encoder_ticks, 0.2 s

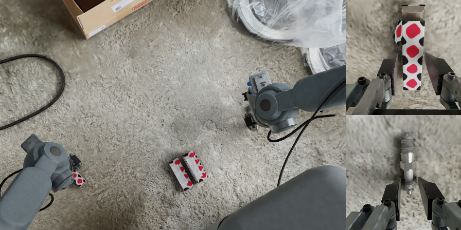R joints -26 42 -71 92 122 -6 46, 231 -228 15, 0 0 -100, -20 -98 0, 24. L joints 13 -45 75 -75 -133 19 -38, 354 277 16, 0 0 -100, 27 -96 0, 34. Camera 140 84 1476, 15 -8 -99, -48 -88 0
1748,2526,1241,3097,3441,1981,2567,24,2199,1533,2896,1197,538,2261,1611,34

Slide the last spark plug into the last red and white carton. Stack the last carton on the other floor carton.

1746,2527,1240,3094,3439,1981,2564,24,2201,1530,2896,1201,539,2260,1613,33
